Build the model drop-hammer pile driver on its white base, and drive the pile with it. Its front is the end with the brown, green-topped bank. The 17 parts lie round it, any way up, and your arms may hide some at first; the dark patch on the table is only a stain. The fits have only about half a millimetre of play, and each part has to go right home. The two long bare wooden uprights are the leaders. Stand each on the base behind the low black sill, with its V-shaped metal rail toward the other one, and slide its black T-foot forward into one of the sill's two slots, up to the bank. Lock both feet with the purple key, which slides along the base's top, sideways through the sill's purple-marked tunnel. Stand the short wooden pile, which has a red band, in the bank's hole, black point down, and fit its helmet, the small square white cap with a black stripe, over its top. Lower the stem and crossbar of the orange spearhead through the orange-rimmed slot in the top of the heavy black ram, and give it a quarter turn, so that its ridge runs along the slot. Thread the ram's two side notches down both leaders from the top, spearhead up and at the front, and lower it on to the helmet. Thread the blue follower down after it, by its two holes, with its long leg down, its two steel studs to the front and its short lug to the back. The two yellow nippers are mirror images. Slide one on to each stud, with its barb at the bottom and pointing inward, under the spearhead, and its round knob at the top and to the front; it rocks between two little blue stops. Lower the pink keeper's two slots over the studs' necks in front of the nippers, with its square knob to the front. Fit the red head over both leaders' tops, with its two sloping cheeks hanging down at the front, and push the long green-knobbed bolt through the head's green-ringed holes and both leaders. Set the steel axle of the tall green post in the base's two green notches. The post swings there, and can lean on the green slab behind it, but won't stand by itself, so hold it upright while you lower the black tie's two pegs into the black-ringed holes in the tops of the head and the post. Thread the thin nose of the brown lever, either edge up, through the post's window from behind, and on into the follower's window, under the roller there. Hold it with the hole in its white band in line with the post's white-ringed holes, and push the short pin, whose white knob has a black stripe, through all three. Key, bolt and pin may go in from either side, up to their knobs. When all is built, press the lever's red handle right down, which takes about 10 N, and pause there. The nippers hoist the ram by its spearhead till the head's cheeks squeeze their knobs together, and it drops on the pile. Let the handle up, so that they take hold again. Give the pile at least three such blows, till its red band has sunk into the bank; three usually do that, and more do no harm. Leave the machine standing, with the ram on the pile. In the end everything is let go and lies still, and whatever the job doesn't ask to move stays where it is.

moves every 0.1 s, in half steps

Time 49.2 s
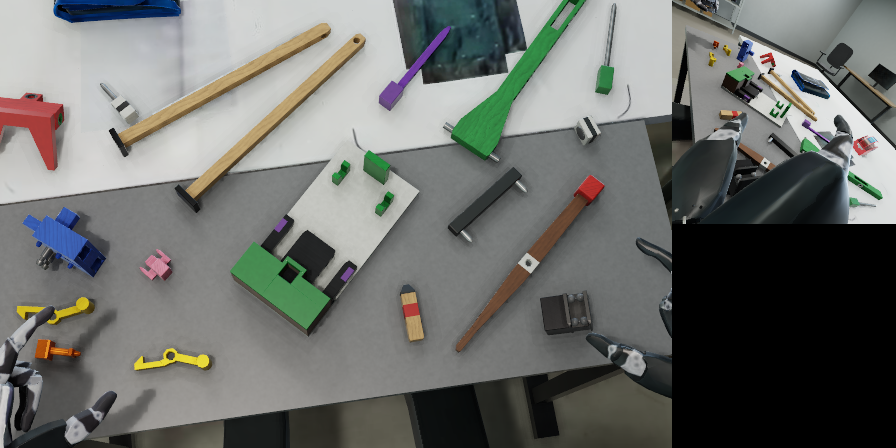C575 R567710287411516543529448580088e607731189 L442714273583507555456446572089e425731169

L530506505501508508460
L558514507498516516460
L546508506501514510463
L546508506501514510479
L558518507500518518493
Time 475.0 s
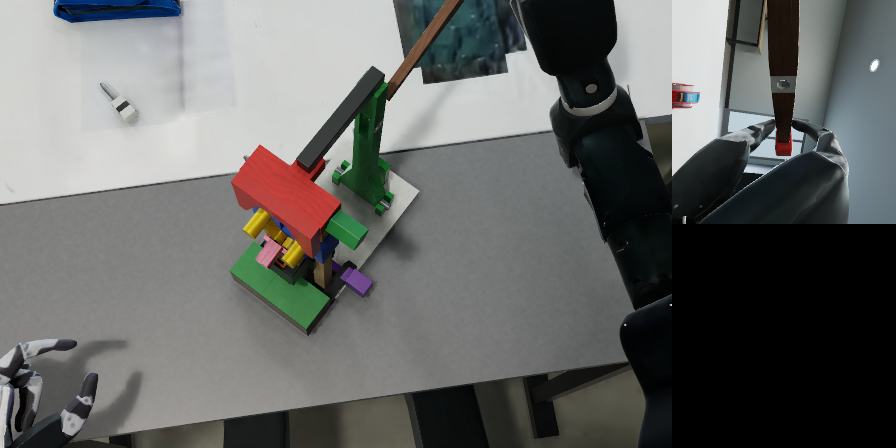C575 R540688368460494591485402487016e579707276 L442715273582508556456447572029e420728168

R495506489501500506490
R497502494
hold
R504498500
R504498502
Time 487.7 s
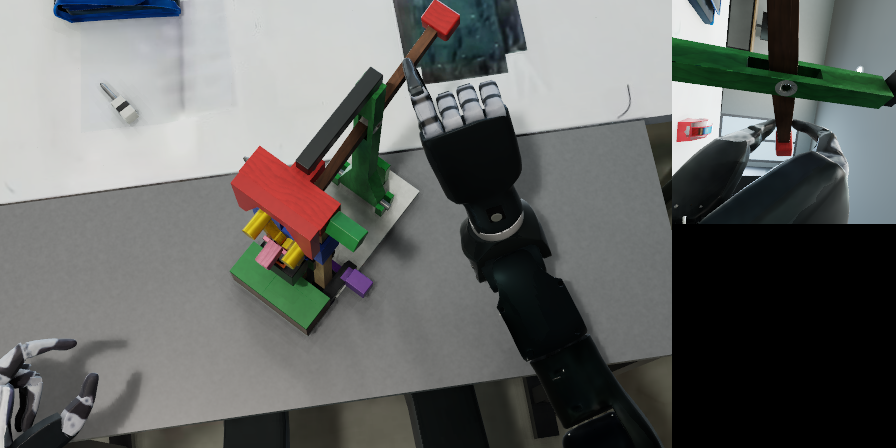C575 R518695339459488590488403481016e570732251 L442715273582508556456447572030e420728168

R496502498
R496502498
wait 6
R500504500498500502490
R500506498
R500506498
R500504500
hold
hold
L516514522499506506500
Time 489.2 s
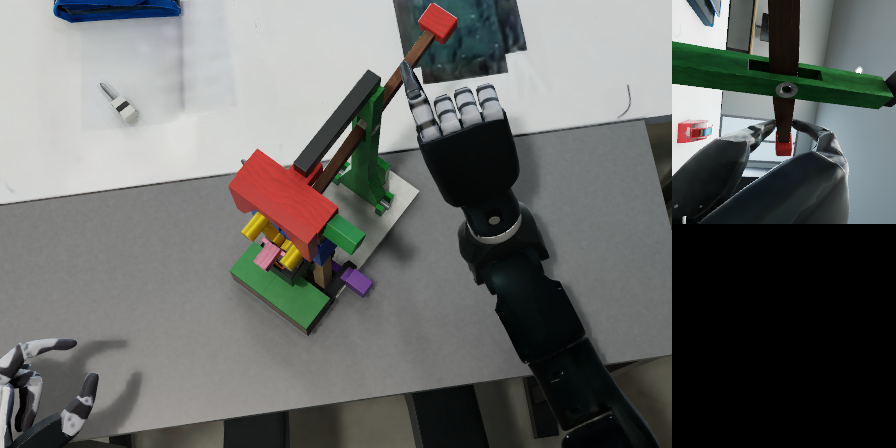C575 R518695338459488590488402481016e570732251 L442715274582509556456447572030e420728169

L530526545497510512500
L541528558498512516500
L545524560500512518500
L544524562502512518500
L528514541501508510500
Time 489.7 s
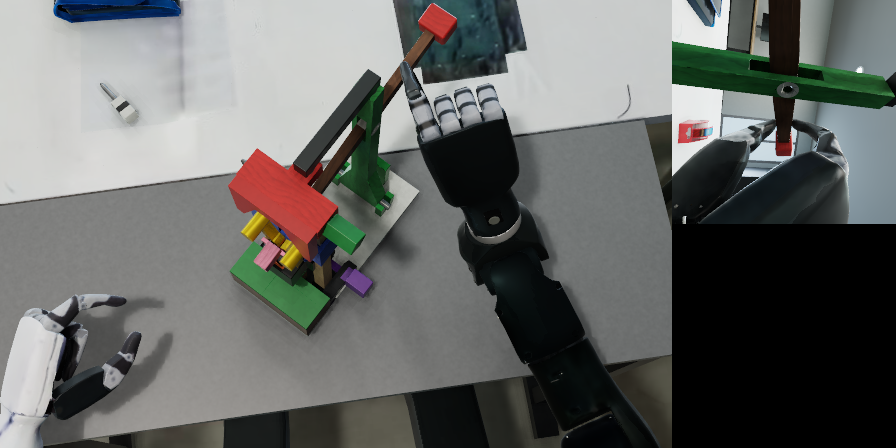C575 R518695338459488590488402481016e570732251 L451722286585521549470442576030e420732183

L528512541501510514500
L538522548502512522500
L543522554504512522500
L543518558506514525500
L545520560505514529500e482488581
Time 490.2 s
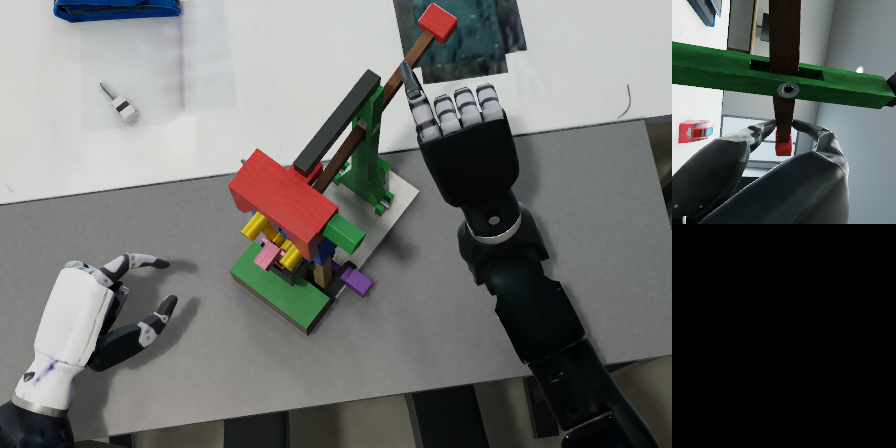C575 R518695338459488590488402482016e570732251 L460729296583536541489437577030e419733196

L534510547504510520500e480484564
L530510547506510525500
L527516557507510533500
L532518561507512537500
L530510561511514537500e484468585
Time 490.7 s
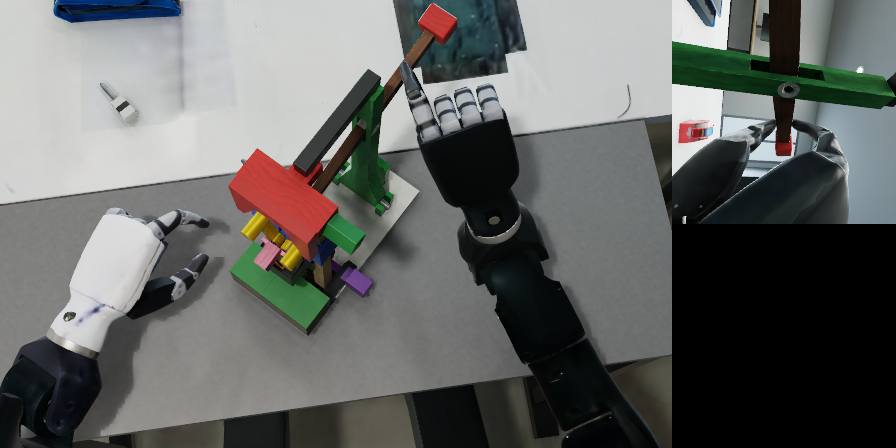C575 R518696338459488590488402482016e570732251 L467734308575556537512434574030e417729212

L525506559511514537500e478462580
L515506558512512539500
L509506555513510537500
L511508549511512537500
L512516541507514537500e484452565
